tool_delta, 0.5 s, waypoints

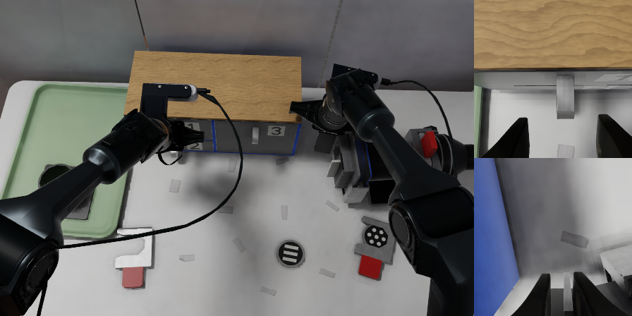R 182 845 494, 0 96 27, 97 6 -23, 13. L -140 811 454, 2 87 49, 100 0 -4, 40. Camera 956, 0 90 45, 100 0 0

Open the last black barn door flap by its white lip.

R504500458498500504499 L500500500500500500499
